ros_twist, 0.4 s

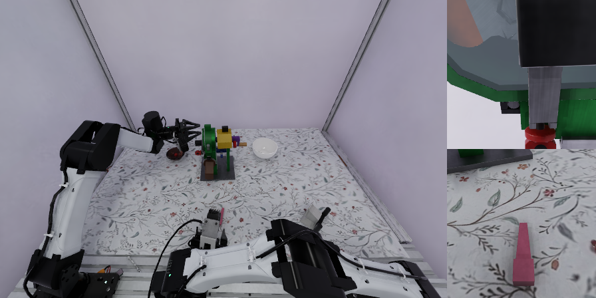R 151 42 39, 87 -18 -46, -21 -98 -1, 47. L 528 133 173, 18 -98 1, 2 -1 -100, 38. Camera -74 2 598, 74 3 -67, 2 -100 -2

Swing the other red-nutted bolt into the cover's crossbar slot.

right_twist: {linear: {x: 0.000, y: 0.000, z: 0.000}, angular: {x: 0.00, y: 0.00, z: 0.00}}
right_gripper: {position: 0.048}
left_twist: {linear: {x: 0.003, y: -0.016, z: 0.000}, angular: {x: 0.00, y: 0.00, z: 0.00}}
left_gripper: {position: 0.037}
